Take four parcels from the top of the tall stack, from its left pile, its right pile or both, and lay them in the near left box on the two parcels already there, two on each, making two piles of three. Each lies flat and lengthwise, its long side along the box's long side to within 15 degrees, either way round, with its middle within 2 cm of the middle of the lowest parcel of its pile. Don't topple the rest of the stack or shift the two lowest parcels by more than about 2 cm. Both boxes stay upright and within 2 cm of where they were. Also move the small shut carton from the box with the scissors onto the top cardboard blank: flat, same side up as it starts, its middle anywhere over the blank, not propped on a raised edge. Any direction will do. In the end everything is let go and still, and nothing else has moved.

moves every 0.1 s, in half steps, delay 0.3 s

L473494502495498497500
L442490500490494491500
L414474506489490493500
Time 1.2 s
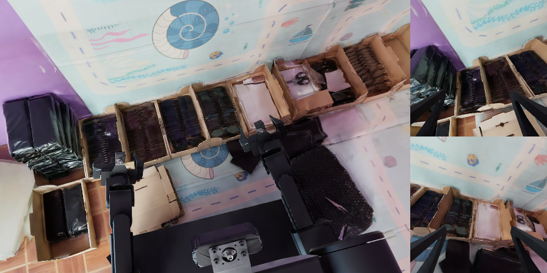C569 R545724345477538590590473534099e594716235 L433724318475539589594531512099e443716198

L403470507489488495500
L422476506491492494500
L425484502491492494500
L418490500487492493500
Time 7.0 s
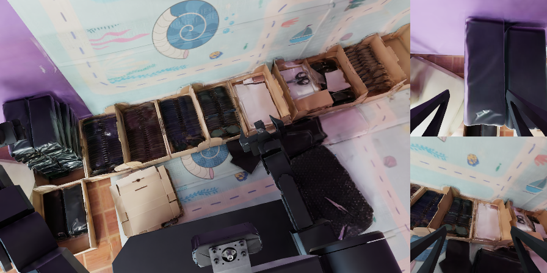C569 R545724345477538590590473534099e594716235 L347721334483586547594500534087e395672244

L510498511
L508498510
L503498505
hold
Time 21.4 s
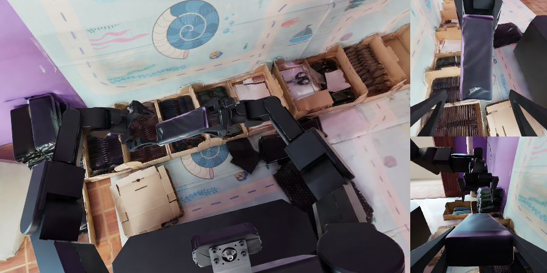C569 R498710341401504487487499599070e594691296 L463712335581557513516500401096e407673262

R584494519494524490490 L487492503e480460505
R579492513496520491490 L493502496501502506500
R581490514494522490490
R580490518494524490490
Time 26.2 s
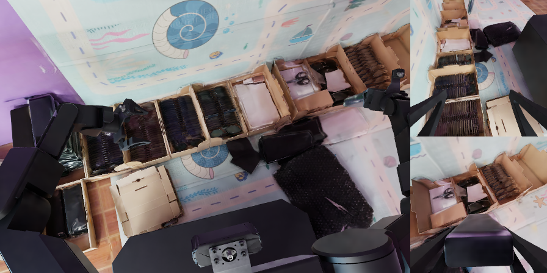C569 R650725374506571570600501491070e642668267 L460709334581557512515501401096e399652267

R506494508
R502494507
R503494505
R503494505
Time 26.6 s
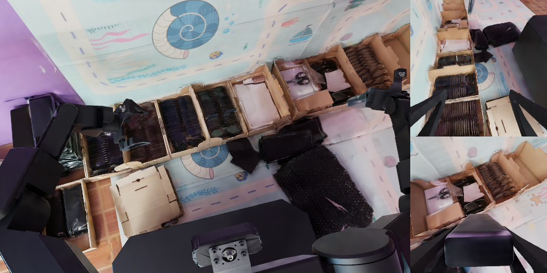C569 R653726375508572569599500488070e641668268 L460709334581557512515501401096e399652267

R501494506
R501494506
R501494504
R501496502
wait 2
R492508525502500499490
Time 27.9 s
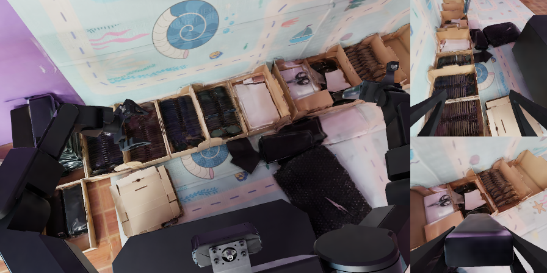C569 R649729385510569572599498488070e635670277 L460710334581557512515501401096e399652267

R482526498
R471512493
R461504492
R458510488
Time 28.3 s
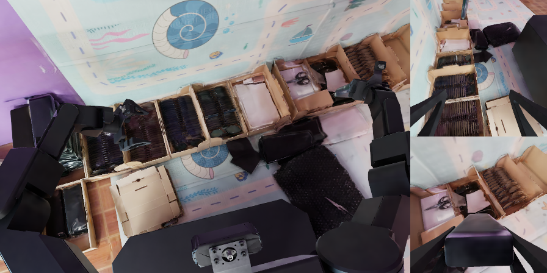C569 R646736390512569572599498486070e628673285 L460710334581557512515501401096e399652267

R460508488
R459504490
R459504490
R469506492
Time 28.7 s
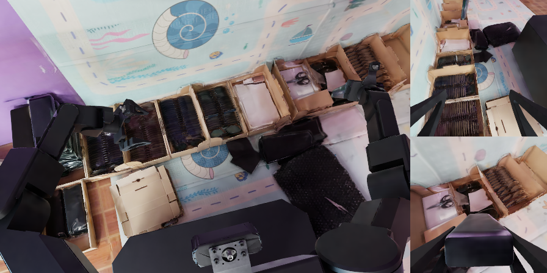C569 R643736389513569571599496486070e628675283 L460710334581557512515501401096e399652267

R479506495
R487496493
R490486491
R490476491
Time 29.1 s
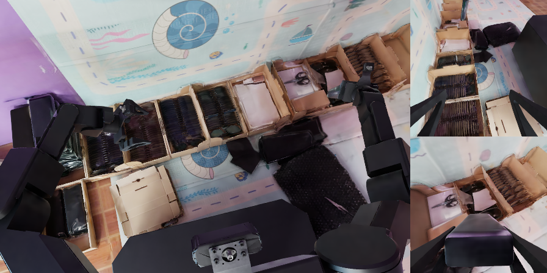C569 R637736388512568572599496487070e629677281 L460710334581557512515501401096e399652267

R491472494
R497474487
R501480478
R509490465
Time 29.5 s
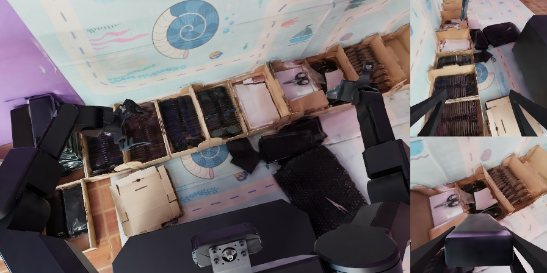C569 R636734388512569571599497486070e629677279 L460710334581557512515501401096e399652267

R510494461
R510500461
R507502465
R506506467
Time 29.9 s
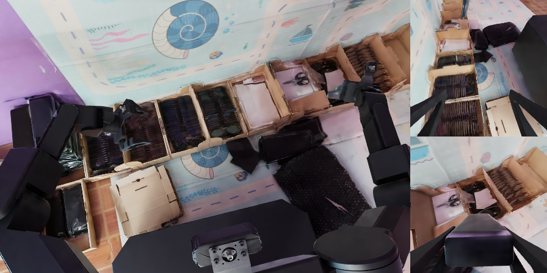C569 R636731384512569572599498486070e632676275 L460710334581557512515501401096e399652267

R504506468
R505506472e509506473
R502502482e505506481
R498500491
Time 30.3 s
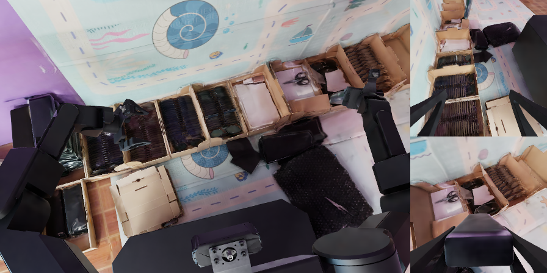C569 R637731379512568572599498486070e635676270 L460710334581557512515501401096e399652267

R503500497
R511502497
R519504498
R523504497
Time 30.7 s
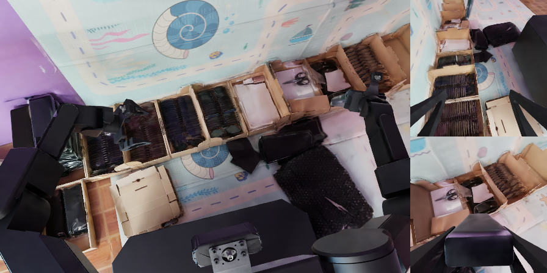C569 R638731376511569572599498486070e636677267 L460710334581557512515501401096e399652267

R526508494
R524508496
R520508495
R516506494
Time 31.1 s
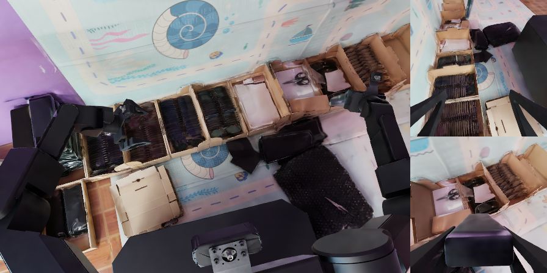C569 R638732377509568573599499489070e636677267 L460710334581557512515501401096e399652267

R512506493
R512506493
R512506493
R512504493
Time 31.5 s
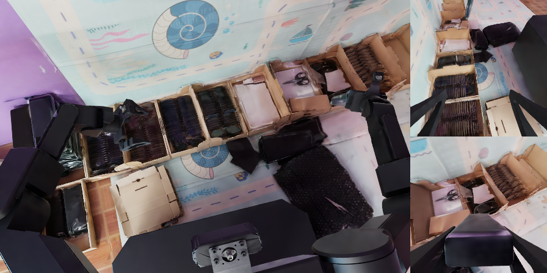C569 R639732377509568573599499488070e636677268 L460710334581557512515501401096e399652267

R509502496
R504498499
hold
R495492503
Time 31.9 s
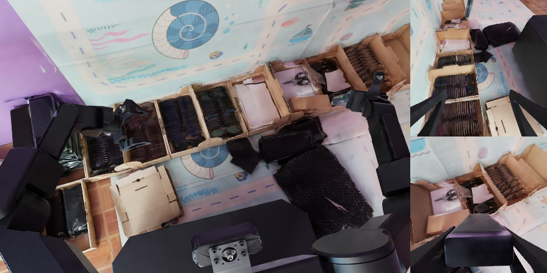C569 R640732377510568572599499487070e636676268 L460710334581557512515501401096e399652267

R495492503
R498496501
R498498501
hold
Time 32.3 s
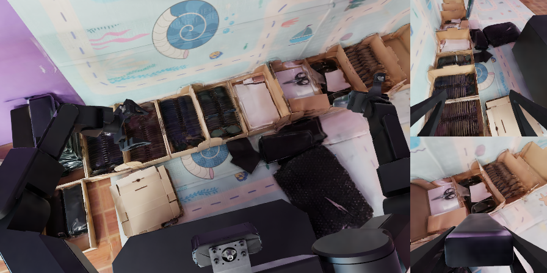C569 R642733376511569571599498486070e636676268 L460710334581557512515501401096e399652267

hold
R495472513499500498490
R494446523
R479448551500498498490
R467458576
R461482577
R456512563
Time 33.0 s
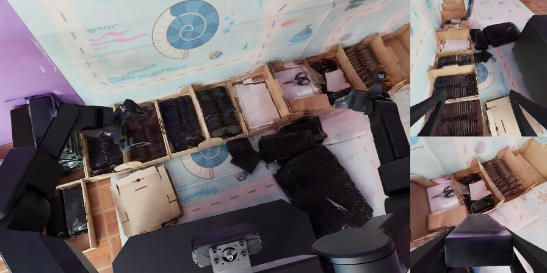C569 R641730377512572569599497487070e636675270 L460710334581557512515501401096e399652267

R452524562
R453514567
R463530551
R474554531
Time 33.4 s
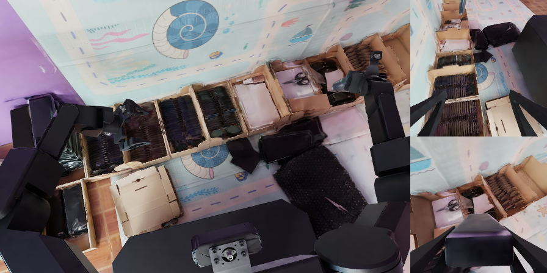C569 R636723391513569571599495487070e631673280 L460710334581557512515501401096e399652267

R483580502
R486580490
R489550493
R488526497
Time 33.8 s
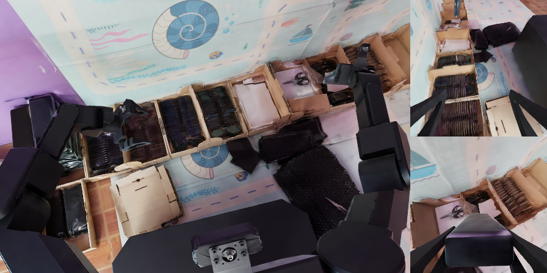C569 R632728399512569572599496487070e623674290 L460710334581557512515501401096e399652267

R487512503
R484508488
R486506474
R481506475
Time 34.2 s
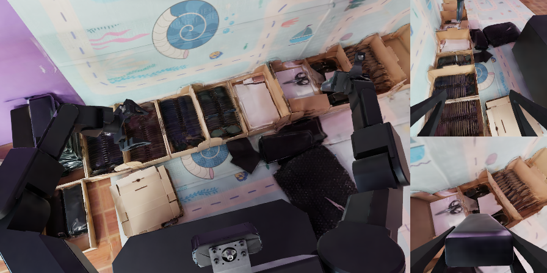C569 R632736398513570570599496486070e621676291 L460710334581557512515501401096e399652267

R497502477
R504492483
R502492484
R499500485
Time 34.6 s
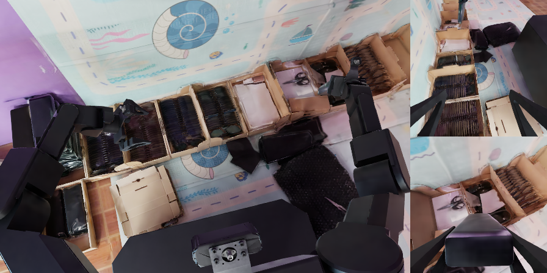C569 R630738394512571570599496487070e622678287 L460710334581557512515501401096e399652267

R497502487
R499500487
R502502484
R504502483e505512479
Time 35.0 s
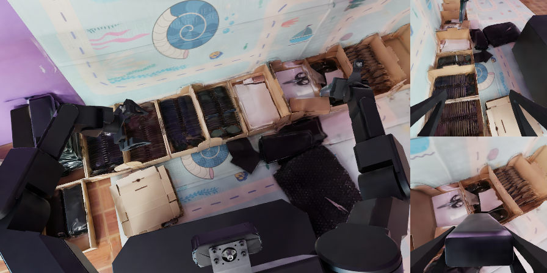C569 R630737391512570571599496487070e625679283 L460710334581557512515501401096e399652267

R501502488e502512484
R499502496
R489502501
R491502502
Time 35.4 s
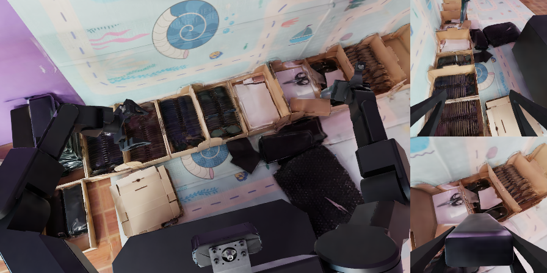C569 R631736388512570570599496486070e626680281 L460710334581557512515501401096e399652267

R491504502
R492504500
R494504501
hold
hold
R496502499
hold
R496502499
R496502499
R496502499
R496504499
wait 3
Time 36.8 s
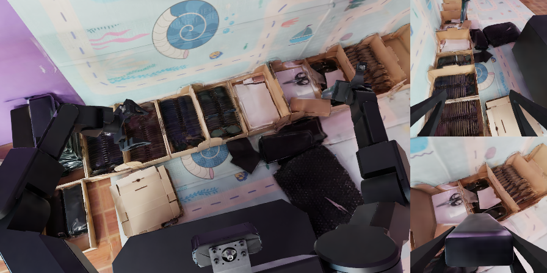C569 R632736388512570571599497486070e626680280 L460710334581557512515501401096e399652267

hold
R508502483
R514502468
R517502457500500500490
R521494458502500500490
R520486460
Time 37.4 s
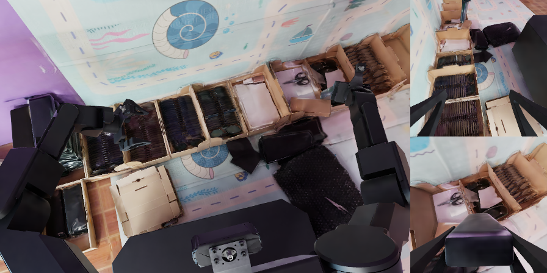C569 R631737387511570571599497487070e627681278 L460710334581557512515501401096e399652267

R514484460
R507482479
R505486481
R505484481
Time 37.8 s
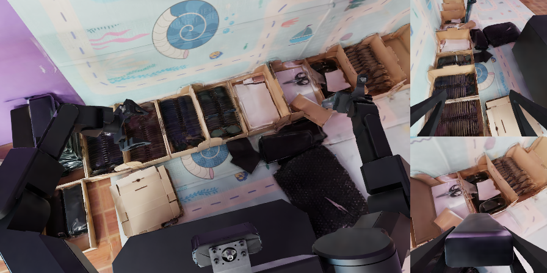C569 R632739378511570570599498487070e631682270 L460710334581557512515501401096e399652267

R506488475
R508488485
R506484493
R505482495
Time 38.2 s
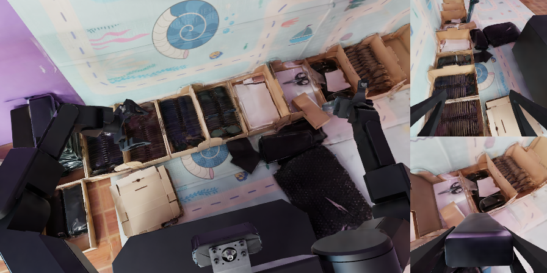C569 R631739373511570571599498487070e633683265 L460710334581557512515501401096e399652267

R505486489
R505488487
R503488488
R504488493
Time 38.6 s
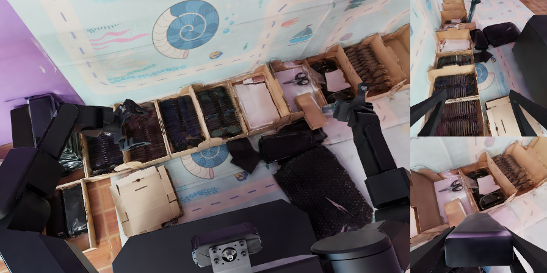C569 R631739370511570571599498487070e634683262 L460710334581557512515501401096e399652267

R507486498
R508486502
R507488504
R509488504
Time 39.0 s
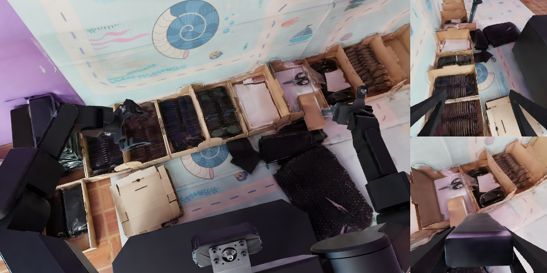C569 R630739368511570571599497487070e634683260 L460710334581557512515501401096e399652267

R509488504
R508490502
R503492503
hold
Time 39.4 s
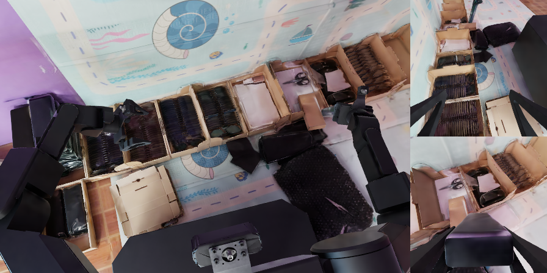C569 R630738368511570571599498487070e635683260 L460710334581557512515501401096e399652267

hold
hold
R513488499
R523480499
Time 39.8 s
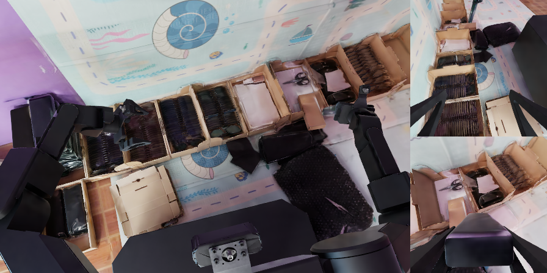C569 R631737368511570571599497487070e635682260 L460710334581557512515501401096e399652267

R529448493
R520430484
R511414472
R507408463
R511416445
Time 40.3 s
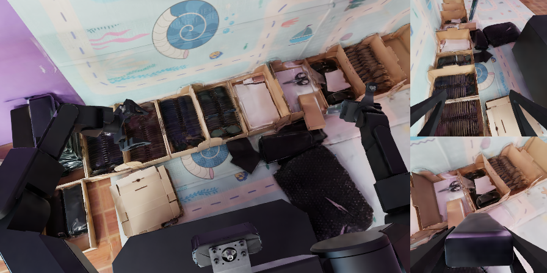C569 R634733367511570570599498487070e637680259 L460710334581557512515501401096e399652267

R511422439
R508428432
R508426432
R508430440
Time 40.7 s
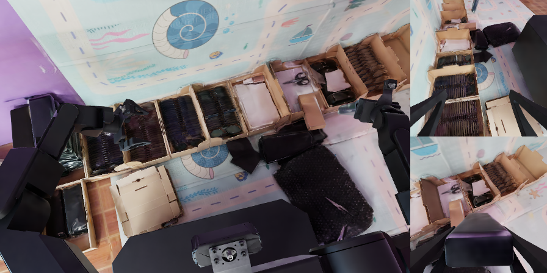C569 R638715358512570570599498486070e646670249 L460710334581557512515501401096e399652267

R509438449e506484442
R503464472e500500467
R500488490
R498510493
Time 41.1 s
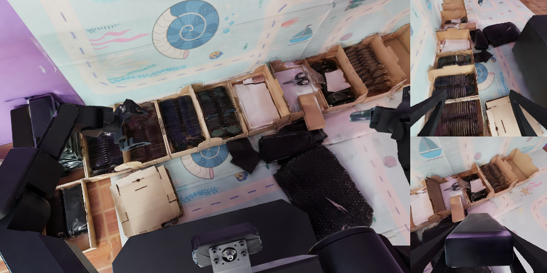C569 R640704346511570570599497487070e650662237 L460710334581557512515501401096e399652267

R499512494
R499512494
R499512494
R501508496
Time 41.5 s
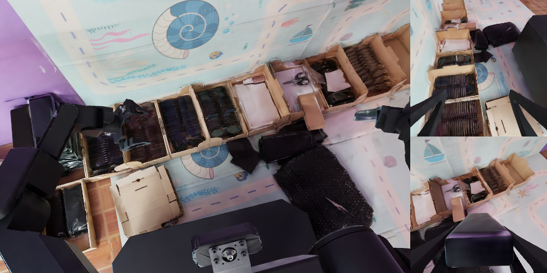C569 R641698344511569571599497487070e651661234 L460710334581557512515501401096e399652267

hold
hold
hold
R498504501e500502502
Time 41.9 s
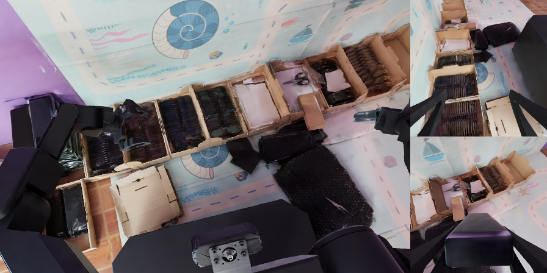C569 R641699343511569571599498487070e651662233 L460710334581557512515501401096e399652267

R490512506500498500490e499506506
R478522513503494503490e496514509
R468530523507490504490e490524516
R455536530509488506490e486530523
R444548536509484506490e485536529
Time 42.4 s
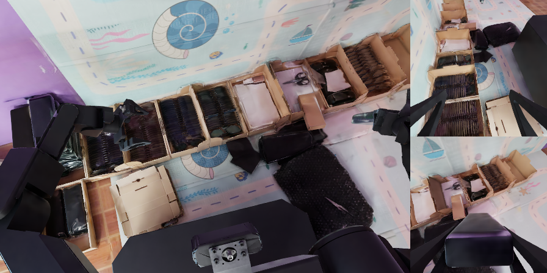C569 R639701343510570571599497489070e650662234 L460710334581557512515501401096e399652267

R426552542510480509490e481540536
R410554546512478509490e476544546
R393554548516474510490e471544553
R373552549517470514490e467544560
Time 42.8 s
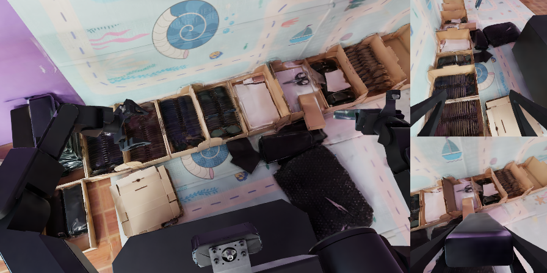C569 R627708349498564576600501501070e648668238 L460710334581557512515501401096e399652267

R355550547517466514490e462544569
R339540545519464515490e456540578
R326530538520460517490e453536583
R314520526520456517490e447528588
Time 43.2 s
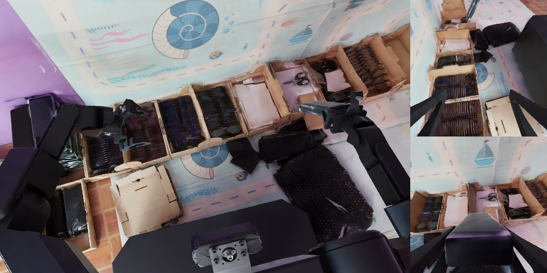C569 R603718358476553581597508523070e642676248 L460710334581557512515501401096e399652267

R312510518520456517490e444522593
R311498505522452518490e441512597
R316490494522450518490e436502600
R327486484521450515490e434492599
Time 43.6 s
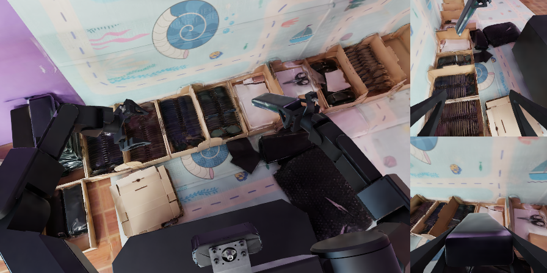C569 R566722363446535577584514553070e633683264 L460710334581557512515501401096e399652267

R342484473519452513490e433484597
R358480467518452513490e433474595
R376482459516452510490e433466589
R398482463515454508490e434460583
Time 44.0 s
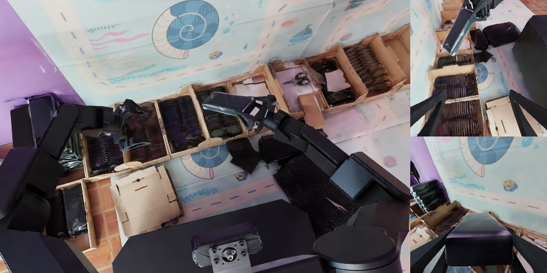C569 R533720360421516559561513579070e622684281 L460710334581557512515501401096e399652267

R416484463511458505490e438456575
R435486470510462502490e442452568
R453488472510464500490e446450559
R465490481509470498490e450452552
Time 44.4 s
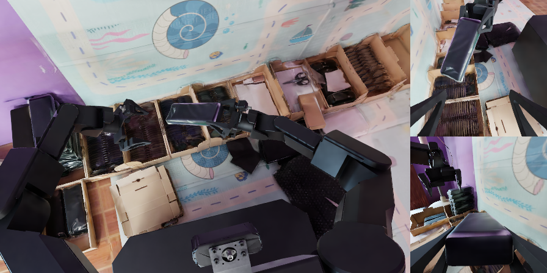C569 R504714348403501524524507597070e608677300 L460710334581557512515501401096e399652267

R476492488507474496490e458454543
R485492492507478498490e463460534
R492492500505484497490e471466528
R495496503503490497490e479472519
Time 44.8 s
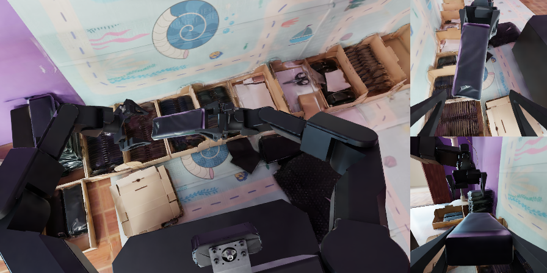C569 R495712341400498501501503600070e598670310 L460710334581557512515501401096e399652267

R498494508e489482512
R498494508e495490505
R500494508
R500494510
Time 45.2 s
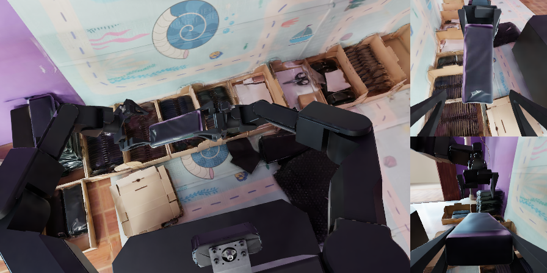C569 R493711338401499488488500599070e593664315 L460710334581557512515501401096e399652267

R500492510
R500492510
R500494508
R501498504
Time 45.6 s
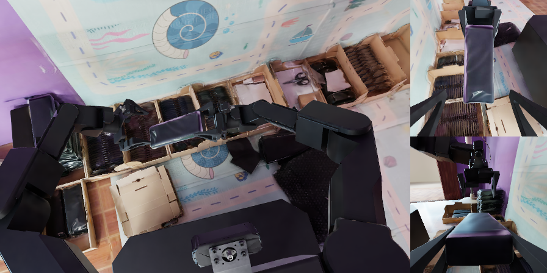C569 R493711338401500487487500599070e592663316 L460710334581557512515501401096e399652267

hold
hold
hold
L525514506
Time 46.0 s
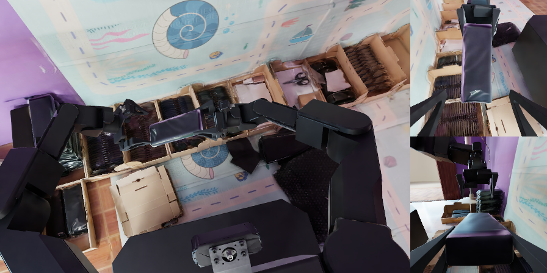C569 R493711339401500487487499599070e592663316 L460710334581557512515501401096e400652267

L550528512500502502500
L550522508
L555528503496506499500
L538532503
L532534506
L533532502
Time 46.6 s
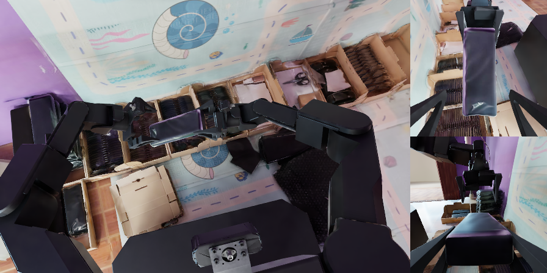C569 R493711339401500487487499599070e592663316 L467711336581557512513502401096e403653270

L522522501
L515520499
L510520500
L516524500
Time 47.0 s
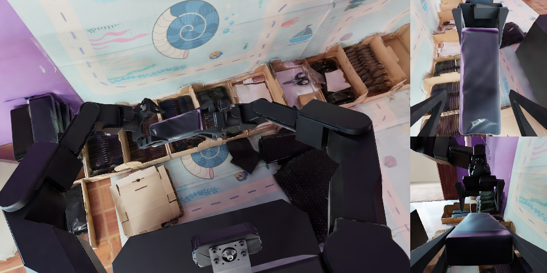C569 R493711339401500487487499599070e592663316 L473715337581557512513502401096e406656272

L519524498
L516522500
L515520499
L513522499
